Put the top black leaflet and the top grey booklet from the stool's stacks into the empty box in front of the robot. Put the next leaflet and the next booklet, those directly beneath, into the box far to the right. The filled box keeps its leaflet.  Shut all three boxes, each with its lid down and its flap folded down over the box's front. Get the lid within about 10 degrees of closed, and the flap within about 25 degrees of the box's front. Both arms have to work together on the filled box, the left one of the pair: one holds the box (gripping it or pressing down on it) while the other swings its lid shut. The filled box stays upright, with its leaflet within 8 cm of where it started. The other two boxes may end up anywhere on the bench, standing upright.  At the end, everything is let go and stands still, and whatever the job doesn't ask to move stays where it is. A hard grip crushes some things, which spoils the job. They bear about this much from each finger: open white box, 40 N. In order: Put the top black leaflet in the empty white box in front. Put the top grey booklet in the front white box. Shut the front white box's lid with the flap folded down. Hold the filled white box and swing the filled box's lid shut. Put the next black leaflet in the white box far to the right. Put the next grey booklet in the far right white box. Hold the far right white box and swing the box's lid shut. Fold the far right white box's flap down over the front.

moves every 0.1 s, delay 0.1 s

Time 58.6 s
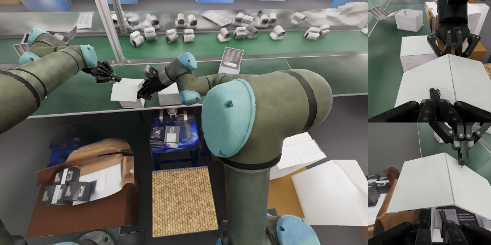C558 R450657383424565499499500600015 L429645396577564500500500400000

R512492500 L500505491
R515491500 L500507489
R515490500 L500506489
R515490500 L499507489
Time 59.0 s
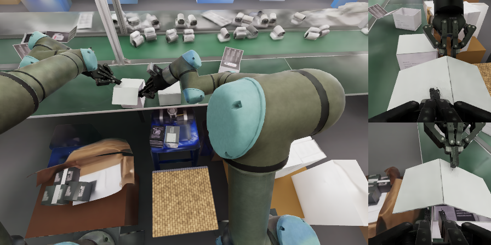C558 R454654383424565499499500600015 L429648393577564500500500400000

R515490500 L499507489
R516491500 L499507489
R516491500 L500506490
R512492500 L500504492
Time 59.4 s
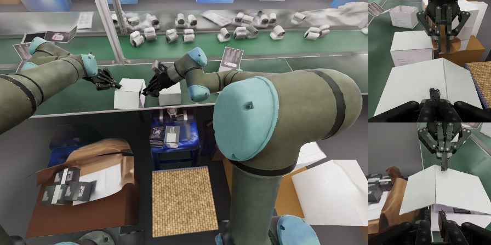C558 R459651383424565499499500600015 L429651389577564500500500400000

R506495500 L500504491
R501497500 L499505488
R500497500 L499507485
R500497500 L499506485
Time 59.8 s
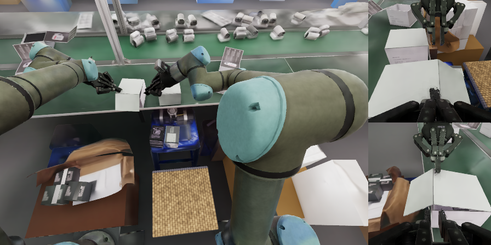C558 R461650383424565499499500600015 L430653385577564500500500400000

R501496500 L499506486
R501496501 L499506486
R500496501 L499506487
R500497501 L499508488
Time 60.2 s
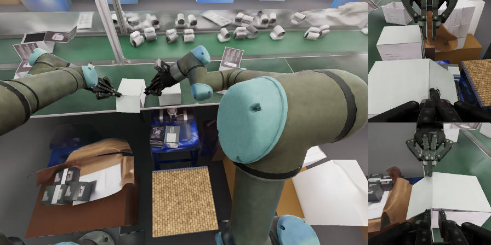C558 R461650383424565499499500600015 L430656380577564500500500400000

R500497501 L499510490
R501497500 L499512490
R501496500 L500512491
R500497500 L499513490
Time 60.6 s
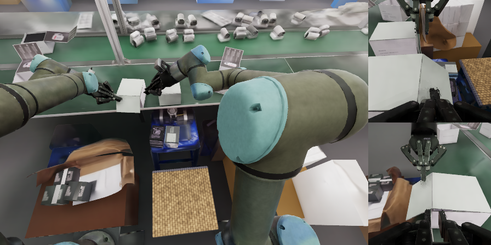C558 R461649383424564499499500600015 L430660377577564500500500400000

R500498500 L499513491
L499515490
L500514491
R500498500 L500515496
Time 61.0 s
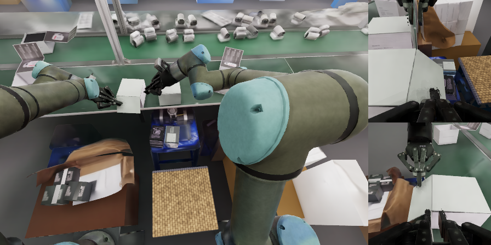C558 R461649383424564499499500600015 L430665374577564500500500400000

R500498500 L500514502
R500498500 L500516507
R500498501 L500514508
L500515508
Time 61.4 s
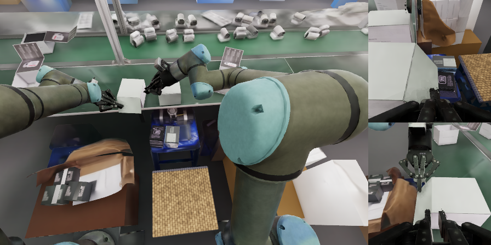C558 R461648383424564499499500600015 L429670374577564500500500400000

R500498500 L500514507
L501515507
L501515507
R500500500 L501510505
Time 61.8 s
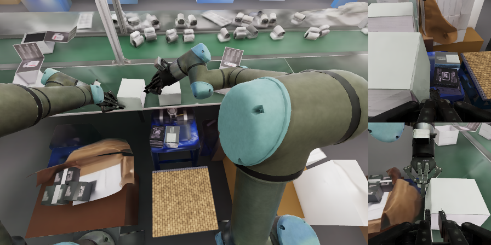C558 R461647383423564499499500600015 L429675377577564500500500400000

R500499500 L496501501
L493492497
R500498500 L489488496
L489486497
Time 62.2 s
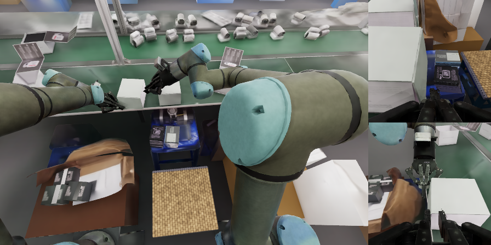C558 R461647383424564499499500600015 L428676377577564500500500400000

L489487497
R500499500 L490488497
R500498500 L490489497
L491490497
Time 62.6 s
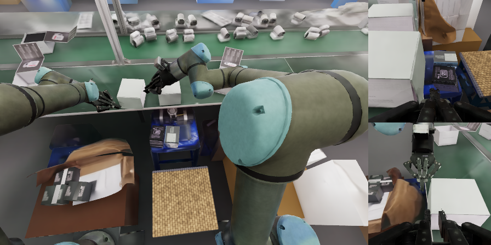C558 R461647383423564499499500600015 L424672375577564500500500400000

L492491498
L494492498
L495493499
R500496500500500500515 L494490499500500500530
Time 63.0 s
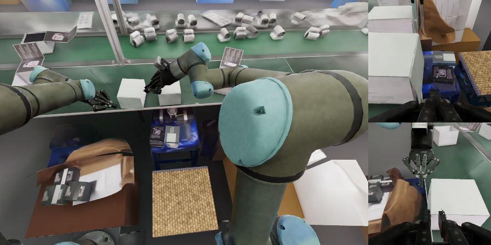C558 R461647383423564499499500600015 L422670374577564500500500400000

R500492500500500500515 L492487499500500500530
R500489500500500500513 L491484499500500500529
R500489500 L491484499501500500515
R500492500 L494487500
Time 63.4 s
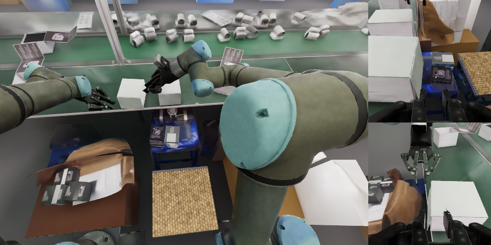C558 R461644383423564499499500600030 L419666374577564500500499400028

R500495500 L496492500
L499496500
L499498500
L500498501
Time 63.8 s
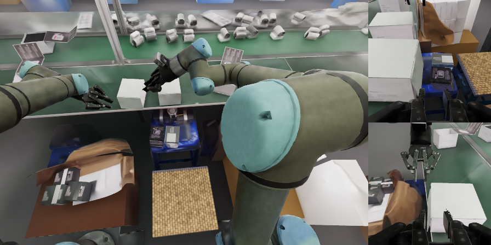C558 R461642383423564499499500600030 L418664374577564500500500400030

L500498501
L500498500
hold
hold
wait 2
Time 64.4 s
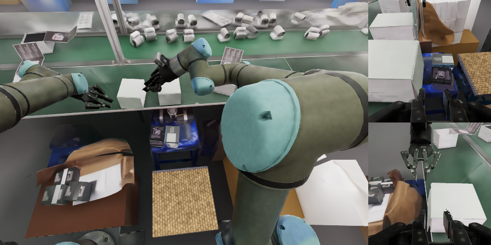C558 R461642383423564499499500600030 L418663374577564500500500400030

R500500500500500500540
R500499500500500500540
R500499500500500500540
R500500500500500500536
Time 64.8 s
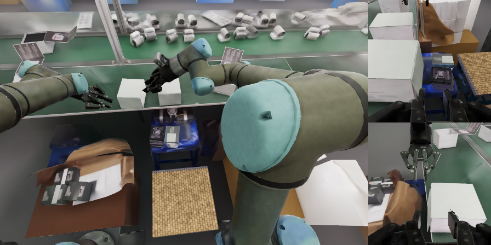C558 R461642383423564499499500600050 L418664374577564500500500400030

R500501500500500500524
R500500500500500500511
hold
hold
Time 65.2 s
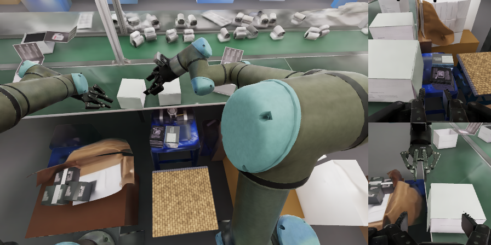C558 R461642383424564499499500600080 L418664374577564500500500400030

R499503499501499498500
R497508495504495494500
R495515490508489487500
R493519484512483481500
R495520480515477476500
R498519476516472473500
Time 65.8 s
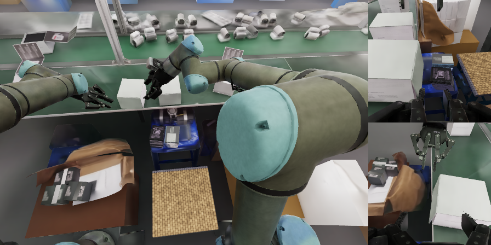C558 R460648379436577496483491598080 L418664374577564500500500400030

R503514473516467471500
R507508472515465470500
R510500474513464471500
R511494478511465473500
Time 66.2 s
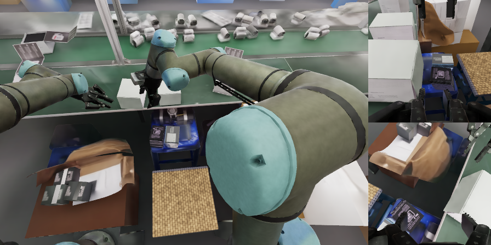C558 R461652371465593494446485583080 L418664374577564500500500400030

R511490482508469477500
R509489486506475482500
R506491491503485489500
R503495496502493495500
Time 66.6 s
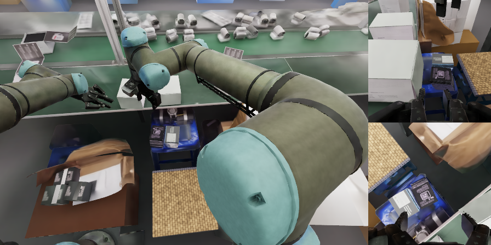C558 R465650364498600499414499552080 L418664374577564500500500400030

R501498499
hold
hold
hold
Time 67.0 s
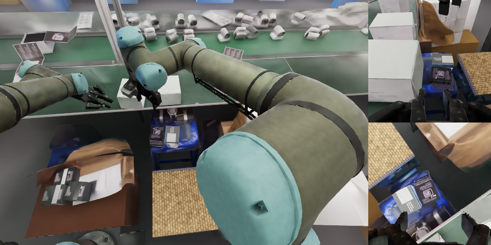C558 R466649363500600500413500549080 L418664374577564500500500400030

R499509502500498500500
R497533508500494500500
R496568515500488500500
R497598517499483500500
R501615514499480500500
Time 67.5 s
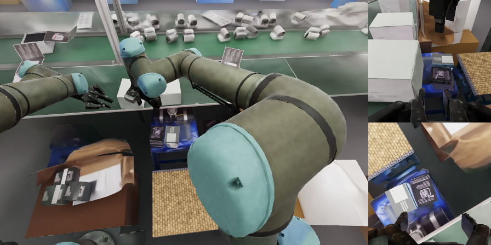C558 R465659365500600500409500542080 L418664374577564500500500400030

R505618507499480500500
R509610500500481500500
R510589495500484500500
R508559495500489500500
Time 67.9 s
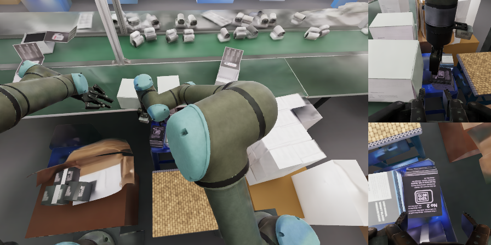C558 R466703369500600500401500516080 L418664374577564500500500400030

R505528497500496499500
R503509499
R502502500
R500502499
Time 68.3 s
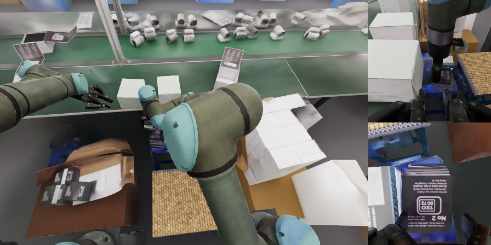C558 R467714368500600500400500510080 L418664374577564500500500400030

hold
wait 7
R500504500
R500507500
R500509500
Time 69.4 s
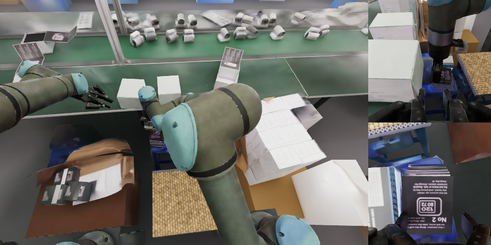C558 R468715368500600500400500510080 L418664374577564500500500400030

R500505500
R500502500
R497500500
R495500501
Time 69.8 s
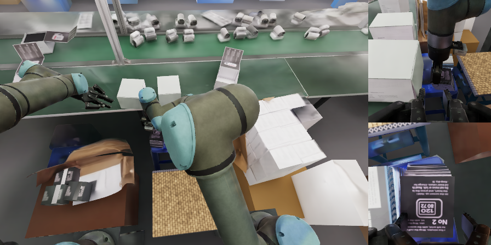C558 R467717368500600500400500510080 L418664374577564500500500400030

R493500501
R494500501
R495500500
R495501500
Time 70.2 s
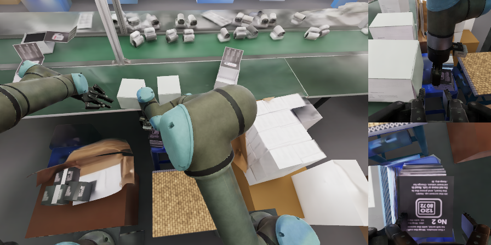C558 R465717368500600500400500510080 L418664374577564500500500400030

R497501500
R498494500
R500488499
R500487500
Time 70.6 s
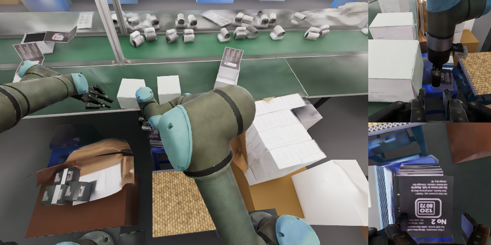C558 R464717368501600500400500510080 L418664374577564500500500400030

R499492500
R500498500
R500498500
R500498500
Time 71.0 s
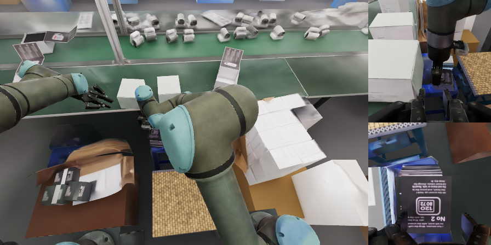C558 R464714368501600500400501510080 L418664374577564500500500400030

R500498500
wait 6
R502500500
R504501500
R505501500
R505501500
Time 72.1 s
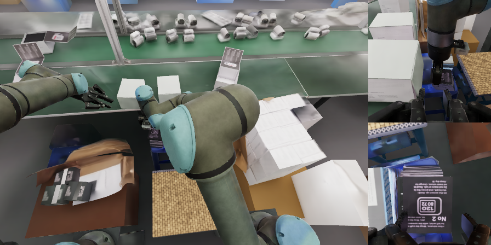C558 R465714368500600500400500510080 L418664374577564500500500400030

R505501500
R505501500
R504501500
R503501500
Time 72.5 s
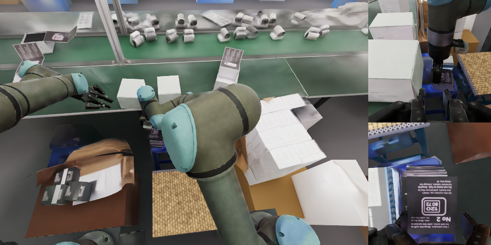C558 R467714368500600500400500510080 L418664374577564500500500400030

R502501500
R502501501
R501502501
R501503501
R500504500
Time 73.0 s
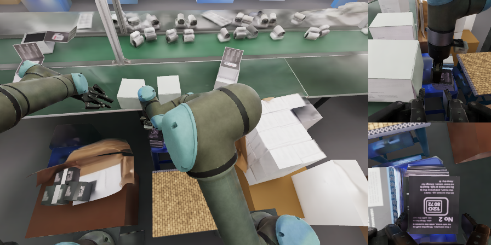C558 R467714368500600500400500510080 L418664374577564500500500400030

R501505500
R501505499
R501505500
R501505499
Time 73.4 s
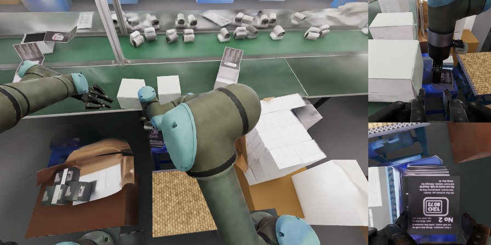C558 R467715368500600501400500510080 L418664374577564500500500400030

R501505500
R500503500
R501503500
R500502500
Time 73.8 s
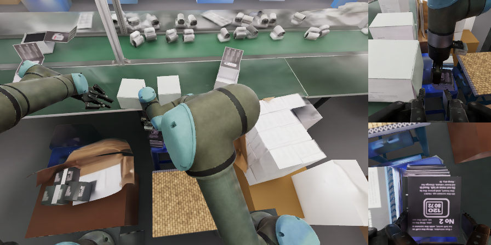C558 R467716368500600500400500510080 L418664374577564500500500400030

hold
hold
hold
hold
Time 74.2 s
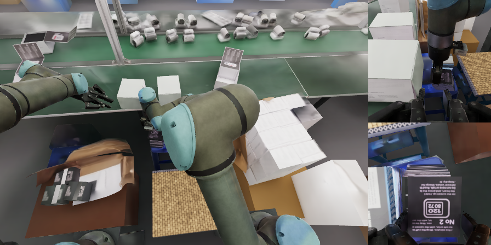C558 R467716368500600500400500510080 L418664374577564500500500400030

R500500500500500500488
R500500500500500500488
R500500500500500500489
R500500500500500500493
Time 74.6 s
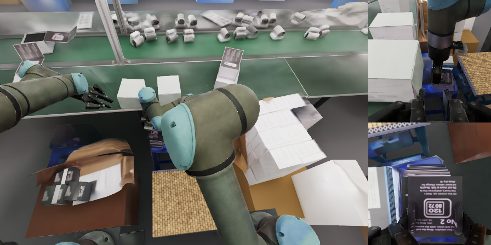C558 R467716368500600500400500510075 L418664374577564500500500400030

R500500500500500500493
R500500500500500500493
R499491501500502500490
R497467503500507500490
R495432504500514501490
R494400503500521501490
